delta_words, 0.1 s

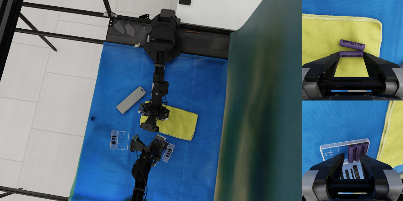R 45 1278 -9, 32 92 20, 35 -31 88, 30. L 8 1275 157, -6 98 -17, -97 -1 25, 48. Camera 1302, 0 98 18, 100 0 0

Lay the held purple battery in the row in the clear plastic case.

R up 16 near 1 tipaway 0 open 1 L up 11 near 1 close 6
